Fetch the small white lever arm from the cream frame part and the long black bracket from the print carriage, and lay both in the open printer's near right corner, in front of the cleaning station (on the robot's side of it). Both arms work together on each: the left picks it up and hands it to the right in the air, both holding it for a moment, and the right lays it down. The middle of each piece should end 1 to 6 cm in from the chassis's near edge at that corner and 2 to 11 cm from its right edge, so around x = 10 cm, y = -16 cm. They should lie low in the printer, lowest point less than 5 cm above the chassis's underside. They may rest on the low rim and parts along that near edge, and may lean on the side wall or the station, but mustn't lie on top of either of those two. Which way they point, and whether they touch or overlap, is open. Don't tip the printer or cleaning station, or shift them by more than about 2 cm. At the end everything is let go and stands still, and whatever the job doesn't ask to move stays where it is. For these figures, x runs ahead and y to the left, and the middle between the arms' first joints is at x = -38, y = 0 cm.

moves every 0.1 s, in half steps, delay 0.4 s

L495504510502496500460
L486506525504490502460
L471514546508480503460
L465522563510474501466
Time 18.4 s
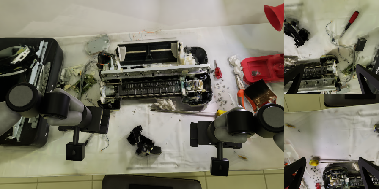C568 R538686280500600497400500507089e594618219 L449673290499600504400499508089e383606236

L454530584514466501482
L447536598516458503495e507526516
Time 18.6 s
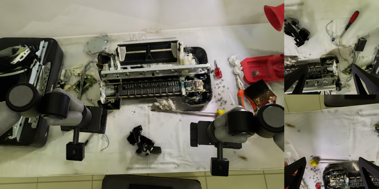C568 R538686280500600497400500507089e594618219 L448673291500600504400499508065e383606237

L442540607516454501500e511536519
L442540611516454501500
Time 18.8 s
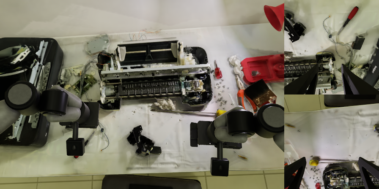C568 R538686280500600497400500507089e594618219 L446675296499600507400499501033e383608237

L443534617520454500500
L444538613518454501500
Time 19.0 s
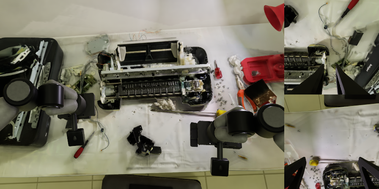C568 R538686280500600497400500507089e594618219 L439680307496599512401499484020e384612238

L446544606516454501500
L448542608516456501500
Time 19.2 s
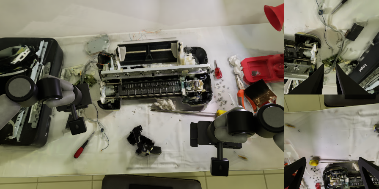C568 R538686280500600497400500507089e594618219 L433684318494598517405500468020e385617240

L455544598514462501500
L463548589514468501500
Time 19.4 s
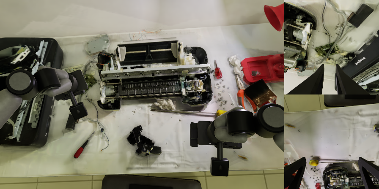C568 R538686280500600497400500507089e594618219 L427688330490597522412502453020e388623243

L476548578512478499500
L481546568510484499500
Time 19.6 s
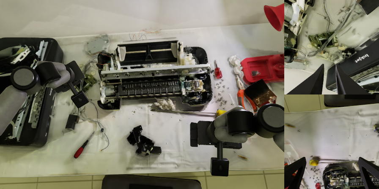C568 R538686280500600497400500507089e594618219 L421694340486596525420504440020e392630247

L490542547506492500500
L499536534
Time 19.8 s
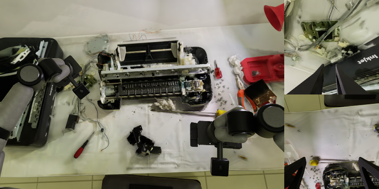C568 R538686280500600497400500507089e594618219 L416701348482595526427505431020e398636251

L500522524
L498508520
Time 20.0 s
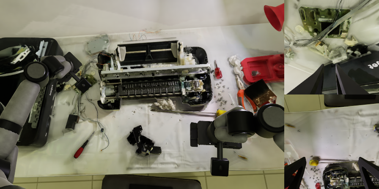C568 R538686280500600497400500507089e594618219 L413707354481594528432508427020e403639255

L495498514
L495490512
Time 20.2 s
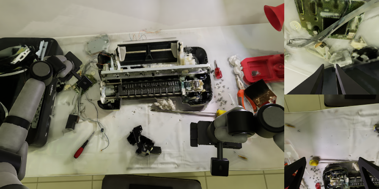C568 R538686280500600497400500507089e594618219 L413711356481594528433508426020e406641257

L494488506
L492490507
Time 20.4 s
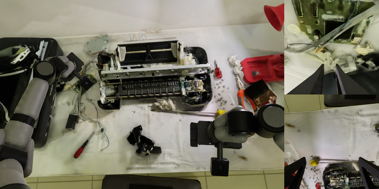C568 R538686280500600497400500507089e594618219 L414715358481594528433508426020e410641259

L492492505
L492492505
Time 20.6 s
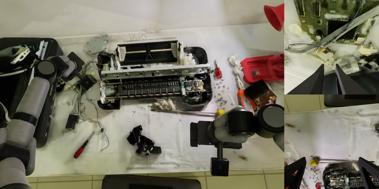C568 R538686280500600497400500507089e594618219 L414715359481594528433509426020e410641260

L494492504
L496494502
L496496502
hold
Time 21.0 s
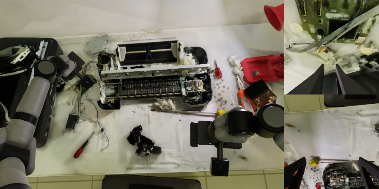C568 R538686280500600497400500507089e594618219 L414714359481594529433509427020e410641260

hold
hold
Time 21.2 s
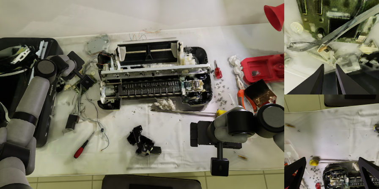C568 R538686280500600497400500507089e594618219 L414714359481594529433509427020e410641260

hold
hold
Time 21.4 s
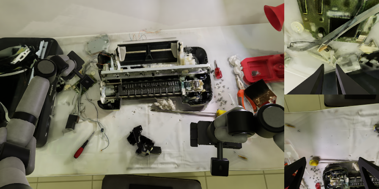C568 R538686280500600497400500507089e594618219 L414714359481594529433509427020e410641260

L500506500
L498508500
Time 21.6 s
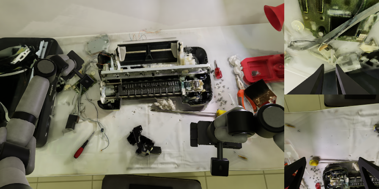C568 R538686280500600497400500507089e594618219 L414714360481594529433509427020e410641260

L496510500500502500500
L500510502
L502510502498504498500
L504510504500506498500
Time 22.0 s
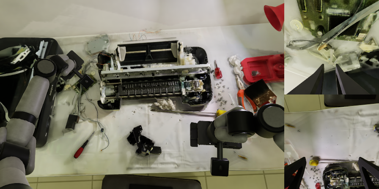C568 R538686280500600497400500507089e594618219 L412714359480594529433508426020e410641260

L502508504
L504508502
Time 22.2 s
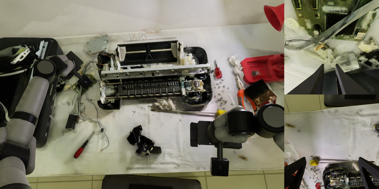C568 R538686280500600497400500507089e594618219 L412715359480594529433508427020e411641261

L502510502498504500500
L502512502
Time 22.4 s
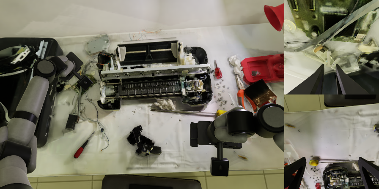C568 R538686280500600497400500507089e594618219 L412716360481594529431508428020e412640261

L504510504500504498500
L504508504
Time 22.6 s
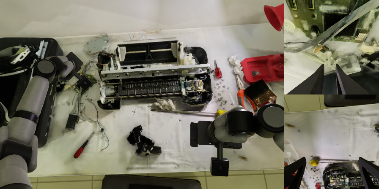C568 R538686280500600497400500507089e594618219 L411717360481594530431509428020e412640262

L504510502
L504510500
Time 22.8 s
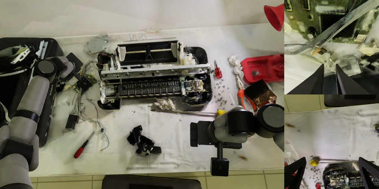C568 R538686280500600497400500507089e594618219 L411718360481594529430507429020e413640263

L508508499
L506510498
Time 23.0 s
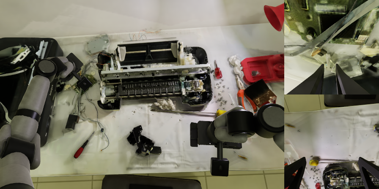C568 R538686280500600497400500507089e594618219 L411719360481594529429508430020e414640263

L504512496
L504510496
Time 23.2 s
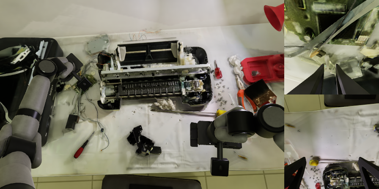C568 R538686280500600497400500507089e594618219 L411720360481594529430508430020e415640264

L504510496
L504512494
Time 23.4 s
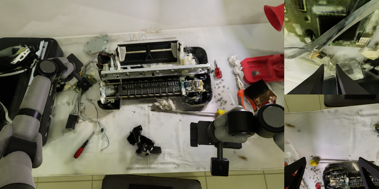C568 R538686280500600497400500507089e594618219 L411720360481594530429508430020e415640264

L504512494
L503514492
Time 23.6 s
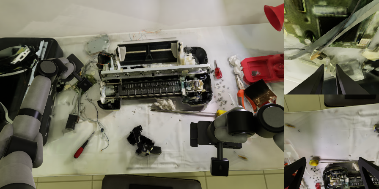C568 R538686280500600497400500507089e594618219 L411720360481594530429508430020e415640264

L503516490
L503514492
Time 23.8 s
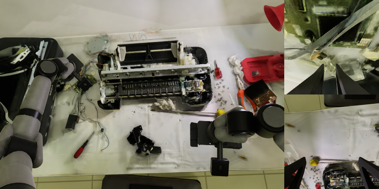C568 R538686280500600497400500507089e594618219 L411720360482594530429509430020e415640264

L503516490
L503520488
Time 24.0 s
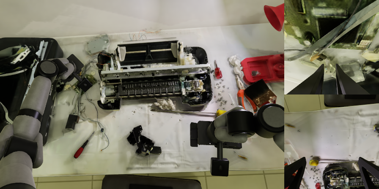C568 R538686280500600497400500507089e594618219 L411721360482594530429509430020e415640264

L503520488
L500500500500500500500
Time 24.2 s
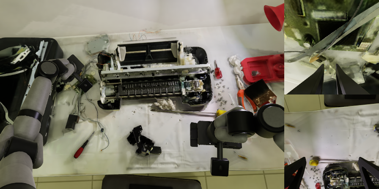C568 R538686280500600497400500507089e594618219 L411721360482594530429509430020e415641264

hold
hold
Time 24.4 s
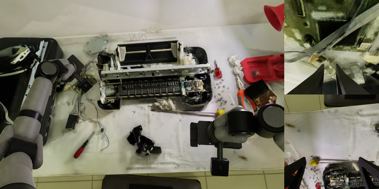C568 R538686280500600497400500507089e594618219 L412721360482593531429509430020e415641263

L502504498
L502506498
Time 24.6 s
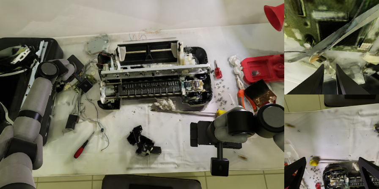C568 R538686280500600497400500507089e594618219 L412721360482593531429510430020e415641263

L500506496
L498504496500500500487
L502504498500500500487
L502506496500500500495
L504504498
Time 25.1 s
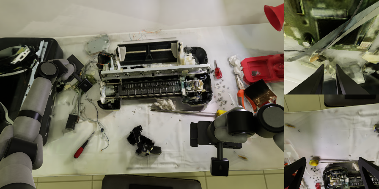C568 R538686280500600497400500507089e594618219 L411721360482593531429509430020e415641263

L500506496
L502504498
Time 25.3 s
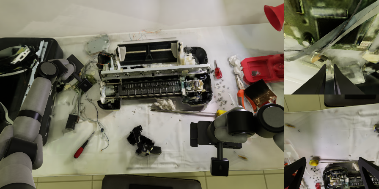C568 R538686280500600497400500507089e594618219 L411721360482593531429510430008e415641263

L502502498
hold
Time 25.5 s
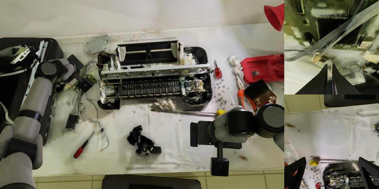C568 R538686280500600497400500507089e594618219 L411721360482593532429510430008e415641263

L502504498
hold
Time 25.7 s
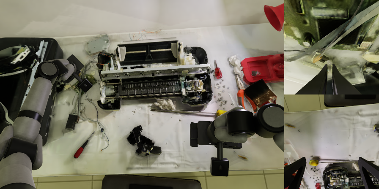C568 R538686280500600497400500507089e594618219 L411721360482593532429510430008e414641263

hold
hold
hold
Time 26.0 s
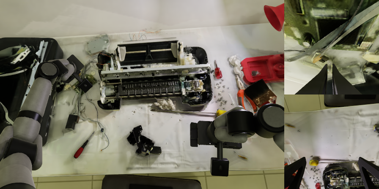C568 R538686280500600497400500507089e594618219 L411721360481593532429510430008e414641263

hold
L498500498
L498498498
L502488498
Re500480504 L504476496
R496500502498502504460e498480506 L499454492
R495494512499506508460 L494430494
R485496517493512519463 L501412488502498494500
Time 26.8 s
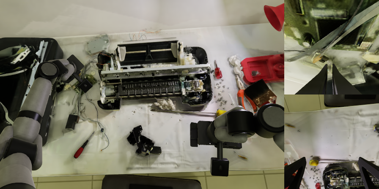C568 R538686280500600497400500507089e594618220 L411721360482593531429510430008e413641262

R471498514488514527484 L511406481501498490500
R461496521485518537500 L532412470500498480500
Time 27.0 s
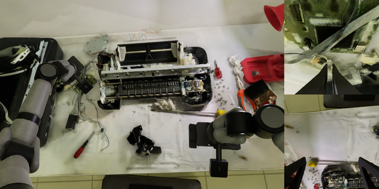C568 R537686279498600496400499506082e594617220 L412720358482594530429509430008e412641261

R452492526483522543500e491520519 L545424458498498472500
R450492526482522548500e489526519 L562442445493498462500
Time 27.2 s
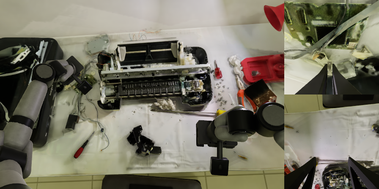C568 R537686281494600494401494510040e594617221 L413713355485595529429510430008e405640257

R446492526482522550500 L576448442493498454500
R446492528480524550500 L588452439494498450500
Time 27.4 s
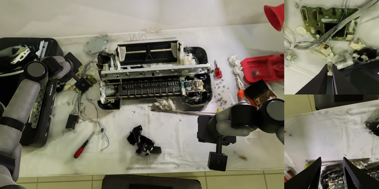C568 R534685283481598490403483518037e593619222 L418704352492595529430515430008e400638253

R446494526480524550500 L591454437494498448500
R446496524480524550500 L593454437494500446500
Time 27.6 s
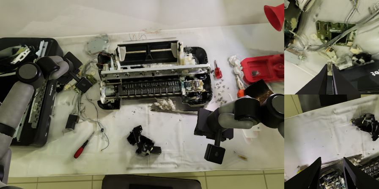C568 R529685286465593486409469528037e592622223 L425699346505596526433523429008e396636249

R443496520480524552500 L591454437492500448500
R444494522478524552500 L593454437492498448500
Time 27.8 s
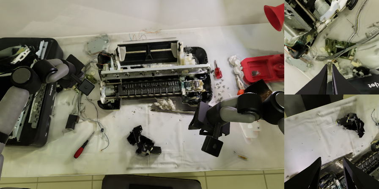C568 R525683290448584485418457538037e591626225 L434694340523595523439532428008e392636244

R446496522478522550500 L595454437494498446500
R446494524480522550500 L595456437494500446500
